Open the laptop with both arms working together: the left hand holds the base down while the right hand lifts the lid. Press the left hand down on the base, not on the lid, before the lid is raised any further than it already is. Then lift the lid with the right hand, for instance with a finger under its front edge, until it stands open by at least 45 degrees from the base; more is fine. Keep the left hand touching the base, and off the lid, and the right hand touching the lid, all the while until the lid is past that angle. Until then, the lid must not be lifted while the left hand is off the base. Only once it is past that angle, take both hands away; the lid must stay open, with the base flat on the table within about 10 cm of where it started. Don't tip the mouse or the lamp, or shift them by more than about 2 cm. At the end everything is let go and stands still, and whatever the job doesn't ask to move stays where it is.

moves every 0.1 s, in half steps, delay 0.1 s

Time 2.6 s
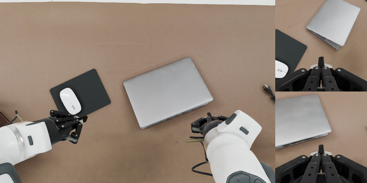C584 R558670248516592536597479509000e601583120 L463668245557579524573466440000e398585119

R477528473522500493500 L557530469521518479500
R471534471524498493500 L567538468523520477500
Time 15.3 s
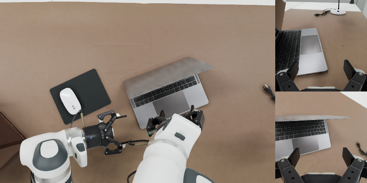C584 R533658254530582549590458514087e583585126 L497696237591537518520500402088e408584151

R508494492 L488484488
R506494494 L492488490
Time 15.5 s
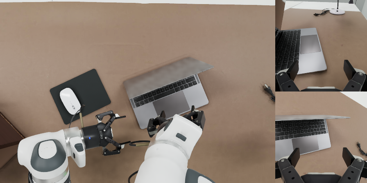C584 R533658253530582549590458515087e583585125 L496695236591537517519500402088e407584150

R504496496 L496496494
L500502496
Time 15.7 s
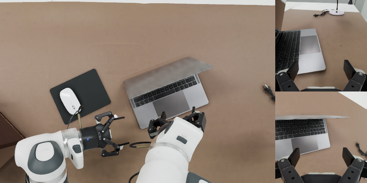C584 R534657252531581550589457514087e583586123 L495693235591537517519500402088e406584148

L504504500
R498502504 L504506502
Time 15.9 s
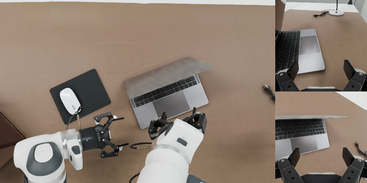C584 R534657252531580551589457514087e583586122 L495693235591537517519500402088e406584147

R498504504 L504504504
R496504504 L504504504
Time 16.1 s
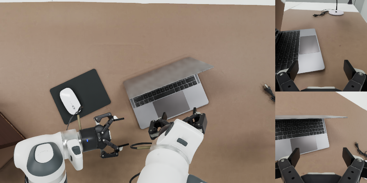C584 R534657252531580551589457514087e583586122 L495693235591537517519500402088e406584147

R496504504 L502504506
R496504502 L502504506
R496504502 L502504506
R496504502 L502504506
R496504502 L504504506
R496504502 L504504506
R496504502 L504504504
R496504502 L502504504
R496502502 L502504504
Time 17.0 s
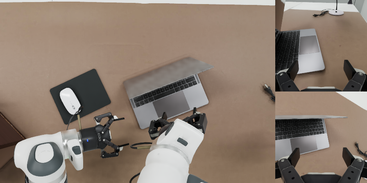C584 R534657252531580551589457514087e583586122 L495693235591537517519500402088e406584147

R496502502 L502504504
R496500502
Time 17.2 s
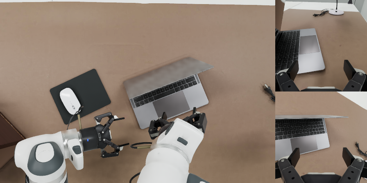C584 R534658252531581551589457514087e583586123 L495694235591537517519500402088e406584148

R498498502
R498496502
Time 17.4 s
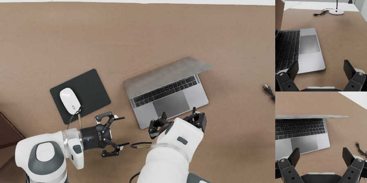C584 R534658252531581550589457514087e583586123 L495694235591538517519500402088e406584148

R498496502
R498496502
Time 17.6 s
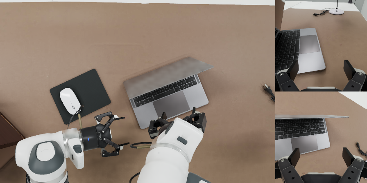C584 R534658252531581550589457514087e583586123 L495694235591538517519500402088e407584148

R500496502
hold
